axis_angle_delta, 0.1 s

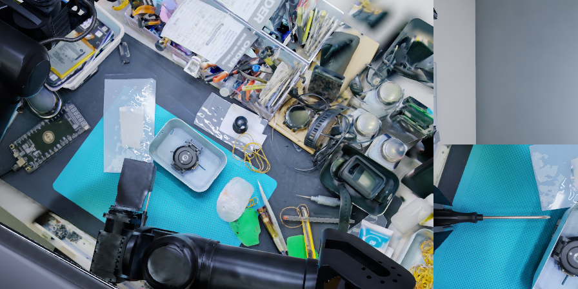R 132 22 44, 1 -1 -100, 30 -95 1, 18. L 558 228 230, 94 -15 -30, -15 -99 2, 107. Camera 214 -90 1010, 14 8 -99, 49 -87 0

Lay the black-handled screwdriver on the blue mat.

right position: -0.8 2.7 -0.7; rotation: 0.04 0.07 -1.00 14.8; gripper: 0.4
